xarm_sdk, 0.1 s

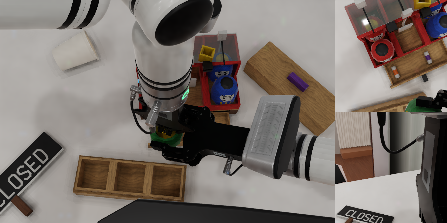R 292 6 198, 38 82 -43, 91 -43 0, 52. L 293 8 208, 0 0 -100, -41 -91 0, 5. Camera 105 21 764, 36 -3 -93, -8 -100 0
right.set_servo_cartesian([292.2, 6.3, 197.5, 179.7, -64.4, 65.1])
right.set_gripper_position(691)
left.set_servo_cartesian([292.7, 7.7, 208.2, 179.9, 0.1, -24.3])
left.set_gripper_position(72)

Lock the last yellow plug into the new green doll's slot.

right.set_servo_cartesian([291.1, 5.4, 195.1, 179.6, -64.1, 65.2])
right.set_gripper_position(140)
left.set_servo_cartesian([292.4, 7.4, 207.7, 180.0, 0.1, -24.4])
left.set_gripper_position(0)
